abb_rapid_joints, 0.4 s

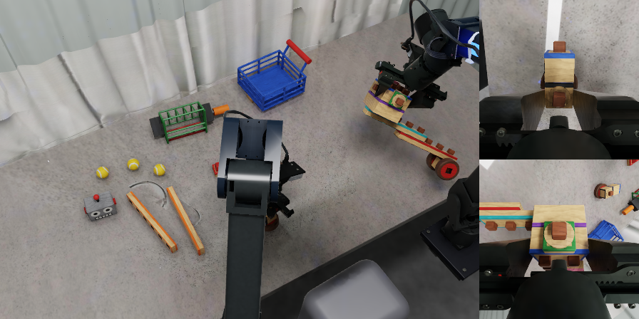R joints -19 83 59 -48 -16 28, 306 -314 244, 35 17 -92, 65 67 37, 63. L joints -36 126 78 -44 6 48, 280 24 77, -14 -6 -99, 99 9 -15, 31. Camera -169 354 1037, 51 -29 -81, -51 -86 -1
T_ROB_R: MoveAbsJ [-19.4,83.0,59.5,-48.4,-15.9,28.3], vmax, fine, tool0;
T_ROB_R: g_MoveTo 63.2;
T_ROB_L: MoveAbsJ [-35.6,126.2,77.6,-43.8,6.1,48.4], vmax, fine, tool0;
T_ROB_L: g_MoveTo 30.9;

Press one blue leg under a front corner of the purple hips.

T_ROB_R: g_MoveTo 22.4;
T_ROB_L: MoveAbsJ [-31.7,129.9,84.6,-52.3,13.4,36.2], vmax, fine, tool0;
T_ROB_L: g_MoveTo 0.0;
